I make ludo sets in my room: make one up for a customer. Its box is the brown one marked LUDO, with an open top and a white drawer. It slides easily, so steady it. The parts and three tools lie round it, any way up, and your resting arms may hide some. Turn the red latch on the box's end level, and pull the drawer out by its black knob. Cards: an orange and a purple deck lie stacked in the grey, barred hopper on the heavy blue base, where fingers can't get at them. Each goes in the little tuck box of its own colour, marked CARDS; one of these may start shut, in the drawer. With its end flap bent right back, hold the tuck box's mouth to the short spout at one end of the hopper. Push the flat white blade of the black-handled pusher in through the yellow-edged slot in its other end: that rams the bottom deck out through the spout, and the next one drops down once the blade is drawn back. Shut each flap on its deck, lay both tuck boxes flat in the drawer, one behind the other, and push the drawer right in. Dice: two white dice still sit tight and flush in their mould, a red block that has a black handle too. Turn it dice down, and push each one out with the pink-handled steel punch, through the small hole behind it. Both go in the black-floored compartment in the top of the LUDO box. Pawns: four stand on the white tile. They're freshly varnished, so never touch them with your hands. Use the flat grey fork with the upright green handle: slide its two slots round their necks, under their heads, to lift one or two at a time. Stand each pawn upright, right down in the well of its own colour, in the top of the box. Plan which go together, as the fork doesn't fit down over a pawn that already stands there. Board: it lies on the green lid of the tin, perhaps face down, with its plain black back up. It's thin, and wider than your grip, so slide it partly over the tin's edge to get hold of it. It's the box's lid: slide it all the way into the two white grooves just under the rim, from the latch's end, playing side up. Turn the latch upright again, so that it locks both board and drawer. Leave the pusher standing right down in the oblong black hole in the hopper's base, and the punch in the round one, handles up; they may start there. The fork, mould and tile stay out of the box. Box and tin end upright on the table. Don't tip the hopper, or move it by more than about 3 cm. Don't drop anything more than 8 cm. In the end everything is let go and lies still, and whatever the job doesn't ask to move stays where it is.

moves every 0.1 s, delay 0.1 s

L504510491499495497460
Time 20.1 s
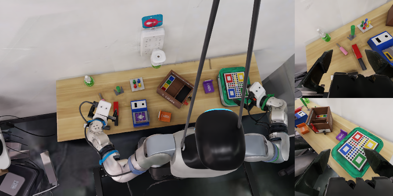C575 R598779329438560550565504575080e613739264 L454781315514565575594516469080e476738248

L509520483499490495460
L516535471498483491465
L520542465498479490483
L519540467498480491493
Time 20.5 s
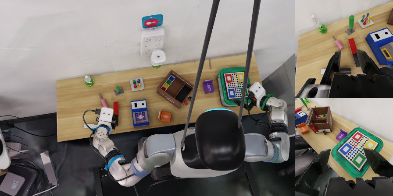C575 R598779329438560550565504575080e613739264 L458790308508565576598507484036e481740244

L514532473498484493500
L507519484498491497500
L504510491498497498500
L502503497
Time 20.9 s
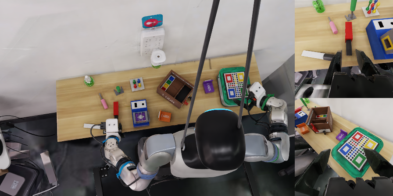C575 R598779329438560550565504575080e613739264 L462800300499566575600499502032e489743241

L502502497
L502501498
L502502498
L502501499
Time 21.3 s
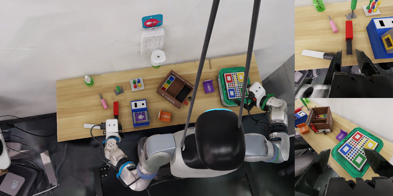C575 R598779329438560550565504575080e613739264 L462800299499566575600499502032e489743241

hold
hold
hold
hold
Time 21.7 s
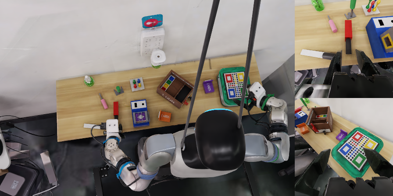C575 R598779329438560550565504575080e613739264 L462800299500567575600499501032e489743241

L500505505
L500509509
L500511511
L500509509
L500507506
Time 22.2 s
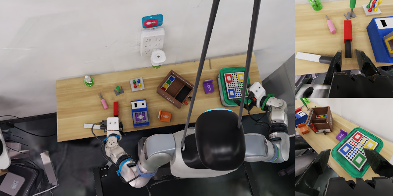C575 R598779329438560550565504575080e613739264 L463803302500567575600498501032e488745244

L500506506
L500506507
L500506507
L500506507
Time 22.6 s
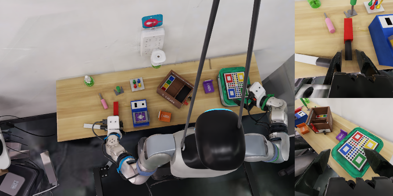C575 R598779329438560550565504575080e613739264 L463805303500567574600498501032e488746246

L500505506
L500503504
L500501502
L500499502
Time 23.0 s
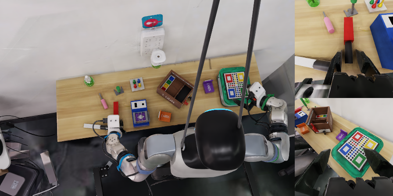C575 R598779329438560550565504575080e613739264 L463807305500567574600498501032e488747248

L500499503
L500499503
L500500502
L500500501
L500500501501500500469
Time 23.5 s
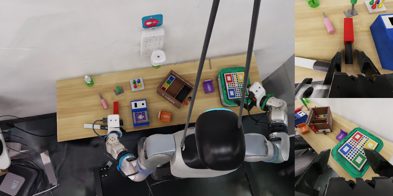C575 R598779329438560550565504575080e613739264 L463807305500567574600499501032e488747249

L500500501501500500469
L500500500500500500482
L501500500500499500484
L501500500500499500484
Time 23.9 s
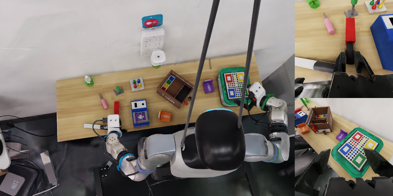C575 R598779329438560550565504575080e613739264 L463806305500567575600499501017e488747249

L501500501501500500484
hold
hold
hold
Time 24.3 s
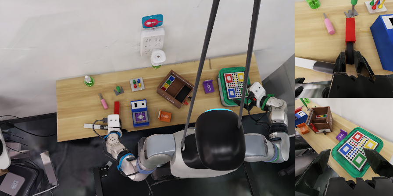C575 R598779329438560550565504575080e613739263 L463806305499566575600499501017e488747249

hold
R488498499505494499468 L501487500
R476496497511488499468 L501475500499501500490
R457493495520479498481 L512464508497513498490
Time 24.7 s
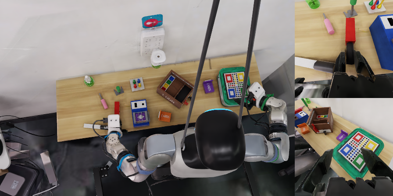C575 R596779329436559550563502578059e613739263 L463805305500567574600499501017e487746248

R445490493525473497500 L521460518496524496490
R437489492529469497500 L532460522493534494490
R434489491530468497500 L540464520491538491490
R433489490530467497500 L543467517489539490490
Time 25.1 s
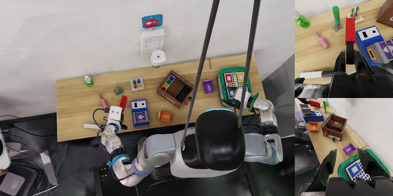C575 R578776327423547543536476590048e609743263 L470792310524572566596495471017e480740246

R434490489530467496500 L543465517490540490490
R434491488530467496500 L548470510489538485490
R434492486529467497500 L553474503487536480490
R435493485528468497500 L557481495486530475490
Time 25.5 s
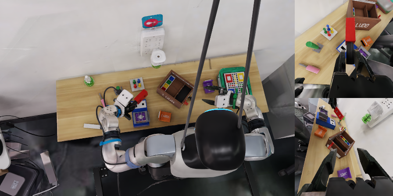C575 R552772326410537524496439579048e602746272 L488779317564570532564475428017e471736260

R436494485528468496500 L559485489484527472490
R447496486523473497500 L552489488486521475490
R457497488518478498500 L542490491489517479490
R476500491509487499500 L523495493493509488490e502500513
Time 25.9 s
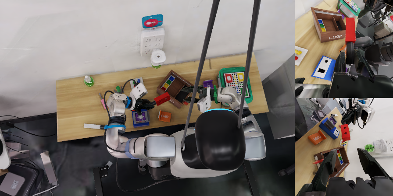C575 R535769324407536507473421555048e596748281 L505775314585553503534450420017e472737270

R488500494504493499500 L509496499497503494490e498496507
R495500496 L501496501
R496498498 L501495504
R496497498 L500495505
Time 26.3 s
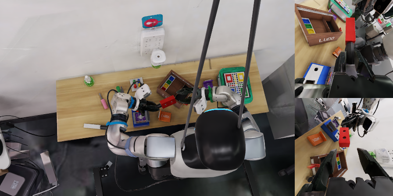C575 R532770322407538502468419549048e594747283 L509775312588547496526443422017e473737273

R496497498 L500495505
R497498499 L500496504
R498498499 L499498502
R498498500 L499499501
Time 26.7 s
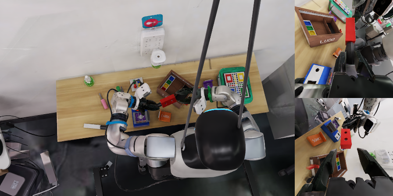C575 R531769322407538501467418548048e594747284 L509774313589546496526444421017e472737273

L500499501
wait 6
R495502499
R490504498
R489506498500501499500
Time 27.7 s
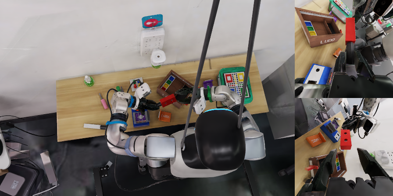C575 R530769322407537501468418548048e593748284 L509774313589546497526444421017e472737273

R491508498
R495506498
R496506498
R495505498
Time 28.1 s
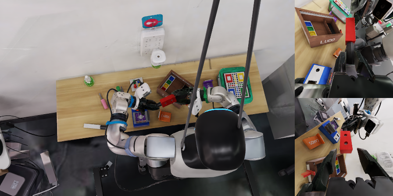C575 R527770322407537501468418548048e591748284 L509774313589546497526444421017e472737273

R493505499
R493507499
R496506500
R498504499
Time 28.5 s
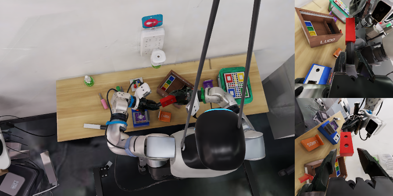C575 R524771321407537501468418548048e590749284 L509774313589546497526444421017e472737273

R500503500
R500502500
R500502499
R500502499
hold
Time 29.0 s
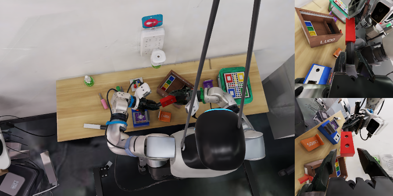C575 R524772322407538502468419548048e589749284 L509774313589546497526444421017e472737273

hold
R500501499500500500460
R500500500500500500460
R500500499499500500466
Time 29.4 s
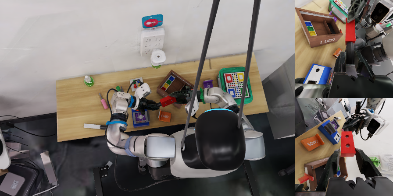C575 R524772322407537502468418548029e589749284 L509774313589546496526444421017e472737273

R501501499499500499471
R501501499499500499471
R501501499500500499471
hold
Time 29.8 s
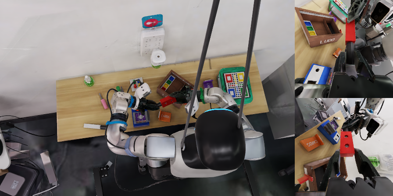C575 R524772322407537502468418548029e589749284 L509774313589546496526444421017e472737273

hold
hold
hold
L500500501501500500515
L500500501500500500515
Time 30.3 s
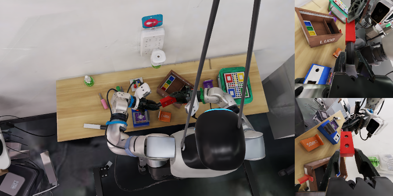C575 R524772322408538502467419548029e589749284 L509774313589546497526445421018e472737273

L500500500500500500513
R498495503 L500501498
R498496503 L499501498
R499497502 L499501498
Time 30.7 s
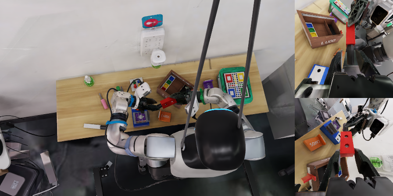C575 R524773321408539501466419548029e589749283 L509774314589546497526446420031e472737273

R500498502 L500501498
hold
hold
hold
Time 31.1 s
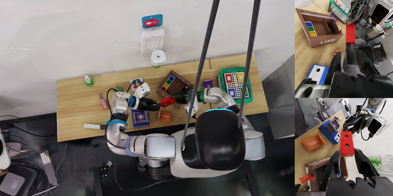C575 R524772321408539501467419548029e589749284 L509774313589546497526445421031e472737273

hold
R505501505494503502490 L489495500
R511502510488506503490 L477489500
R520504519478510505490 L468489502504505504500
R527506525472513506490 L466492504509510508500
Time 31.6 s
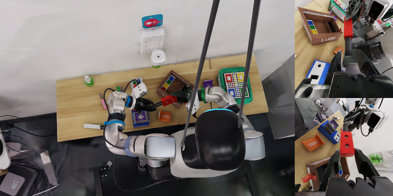C575 R527773324407536502472424559029e589748285 L503771313588547495525445420031e470734274

R530509527468516507490 L466503504515519516500e491480514
R530510525467518507490 L466511501518524522500e492481513
R524511519472518505490 L468516500520528524500
R519510514476518504490 L468517500520529524500
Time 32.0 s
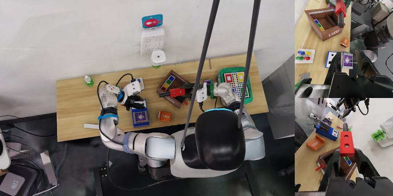C575 R535776331405531508489446584029e590747287 L493772315576563487514464408031e468729278

R513510508481516502490 L465516502521529525500
R510509505485515501490 L464516502521529526500
R507508503487514500490 L465517503522529526500e494485501
R506508502488515500490 L465517504522529525500e493484500
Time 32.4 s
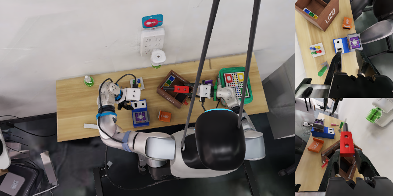C575 R540780333407531521511469594029e591749282 L481778316545588486484492402031e467726279

R505508501488515500490 L465518504521529525500
R503508500489515500490 L469522502520530524500
R501508499489515500490 L467523503520530525500
R501509498489515499490 L465524503520530526500
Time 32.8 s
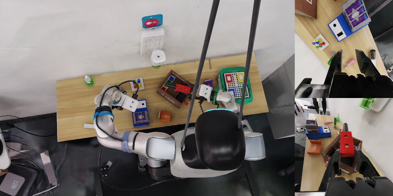C575 R541782334412534533528481594029e591751276 L471784317518598498455506411031e465723278

R502510497489515498490 L465524505521530526500
R502510496490515498490 L464524505521529526500
R502511496490515498490 L465522508522529526500
R502511496490515498490 L466521509521528525500
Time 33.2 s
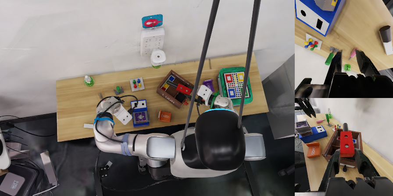C575 R543786332421540546548494588029e589753269 L459795317491597524423508437031e465724273

R502510496490513498490 L473516508518523521500
R501509495491512498490 L477512506514518517500
R500506496494507499490 L483506503508510511500
R499503496497503499490 L490502501503505506500
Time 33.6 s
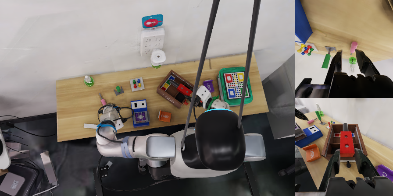C575 R543789332429546553560502580029e586753265 L454799320482588543410503456031e465727270

R499502497 L494500498500502503500
R498501497 L496501497
R497501497 L495501497
R497501496 L494500497
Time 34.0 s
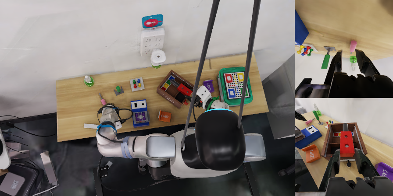C575 R544789332430546554563503578029e586753264 L453800320481587546409502459031e466727270

R497501496 L496500498
R498500497 L498500499
L498500499
hold
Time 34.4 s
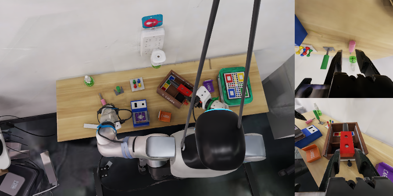C575 R543789331430547554562503578029e586753264 L452800319481587545409501459031e466727270

hold
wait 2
R499501502500499499490 L495505502500498501500
R498502504500498498490 L491509504499497502500
R497503504 L490510505499496503500
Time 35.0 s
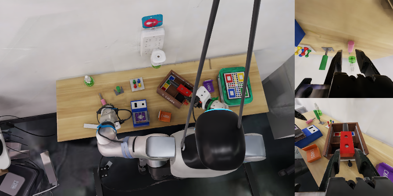C575 R543789332430547553562503579029e586753264 L451801320479587545409500458031e466728270

R499505502 L494511503
R500506501 L495510502
R499504502 L497509504
R499502502 L498508504
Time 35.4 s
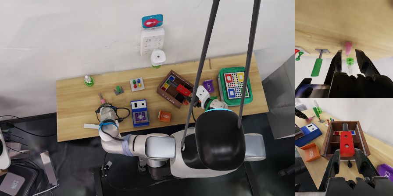C575 R542791332429548552560502580029e585753266 L448804321476587544411498455031e469732274

L499508504
L500508504
L501507503
L500504501
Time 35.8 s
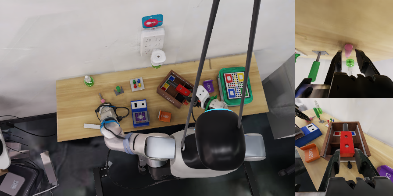C575 R542791332429548552560502580029e585754266 L447806323476587544411497455031e471734276

L502502501
L503502502
L504501503
L503501502
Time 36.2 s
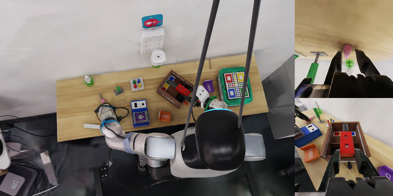C575 R542791332429548552560502580029e585754266 L447807322476587543411497455031e471734277

L503501501
L502500501
hold
L501500501500500500470
L500500501500500500470
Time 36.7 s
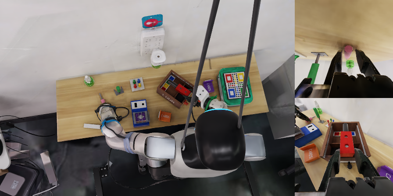C575 R542791333429548552560502580029e585754266 L447807322476587543411497455018e471734277

L500500500500500500483
L500501500500500500484
L500500500500500500484
L499500499500500500484
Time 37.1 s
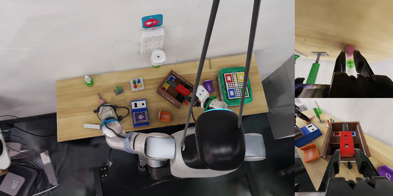C575 R542791333429548552560502580029e585754266 L448807323476587543410498456017e471734277

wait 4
L499487499
L500473499
L515463503500495494490
L534463508500490486490
L555461512498482475490
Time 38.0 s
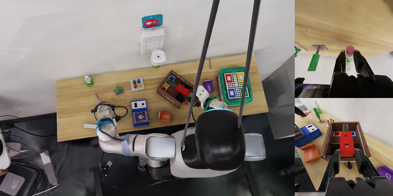C575 R542791333429548552560502580029e585754266 L447798321475588541412497453017e466727273

L564458512496476468490
L574456512496474463490
L575454511496473462490
L574453511496472462490
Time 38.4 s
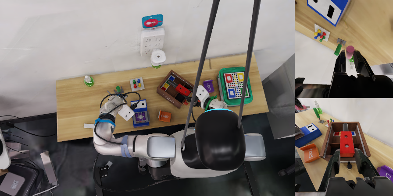C575 R542791333429548552560502580029e585754266 L470783324500595530436523427017e463722271

L573451512495472463490
L565460512496475467490
L557469510497478470490
L545480508498481476490
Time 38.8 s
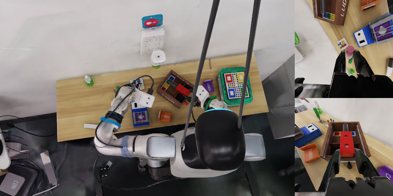C575 R542791333429548552560502580029e585754266 L492771327527592528474535410017e465724272

L539485508498484479490
L535490508498486482490
L535493508498486482490e515524506
L535496507499486482490e517525504
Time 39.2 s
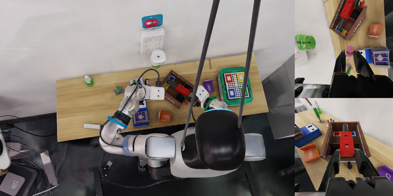C575 R542791333429548552560502580029e585754266 L503769329540586531497535406017e468730274

L533496507499486483490
L531496508500486484490
L533497507499486483490
L534497507499486482490
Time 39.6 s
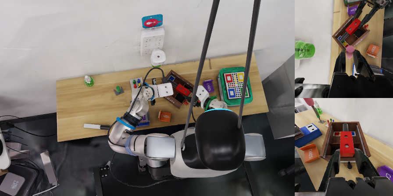C575 R542791333429548552560502580029e585754266 L517770330553577536523528407017e475739275

L534497507498486482490
L534498506498487483490
L533498505498487483490
L534498504498487483490
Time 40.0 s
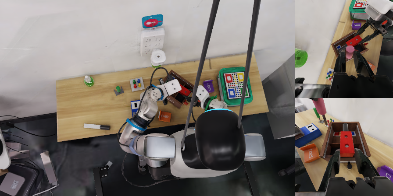C575 R542791333429548552560502580029e585754266 L528770332561566544544518412017e484746274

L534498505498487482490
L533499505498487483490
L532498504499488483490
L520497503500493489490
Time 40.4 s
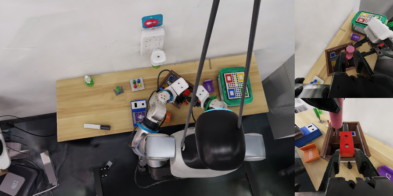C575 R542791333430548553560501580029e585754266 L538772334564557552561504421017e494751272

L513493502502498494490
L508490502503501497490
L507491502503501497490
L508491502503501497490
